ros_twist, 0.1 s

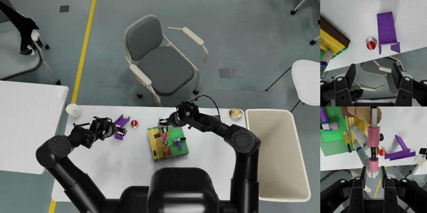R 413 28 289, 13 42 -90, -25 89 38, 30. L 402 279 216, 38 -17 -91, 36 93 -2, 66. Camera 28 29 1372, 41 3 -91, 6 -100 0

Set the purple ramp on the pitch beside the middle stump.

right_twist: {linear: {x: 0.008, y: -0.021, z: 0.037}, angular: {x: 0.01, y: -0.03, z: -0.02}}
right_gripper: {position: 0.030}
left_twist: {linear: {x: 0.005, y: 0.015, z: -0.045}, angular: {x: 0.08, y: 0.07, z: 0.08}}
left_gripper: {position: 0.067}
